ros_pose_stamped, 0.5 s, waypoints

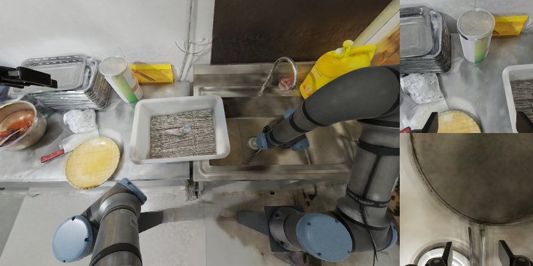R 469 -450 -195, 0 0 -100, -76 -65 0, 55. L 381 421 427, 49 0 -87, -2 -100 -1, 88. Camera 80 -8 757, 42 0 -91, -1 -100 -1
right_pose: {position: {x: 0.4686, y: -0.4498, z: -0.1945}, orientation: {x: 0.908, y: -0.419, z: 0.002, w: 0.001}}
right_gripper: {position: 0.0554}
left_pose: {position: {x: 0.3810, y: 0.4213, z: 0.4275}, orientation: {x: -0.968, y: 0.010, z: -0.252, w: 0.002}}
left_gripper: {position: 0.0876}

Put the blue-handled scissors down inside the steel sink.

right_pose: {position: {x: 0.4321, y: -0.5789, z: -0.0501}, orientation: {x: 0.951, y: -0.311, z: 0.007, w: -0.001}}
right_gripper: {position: 0.0559}
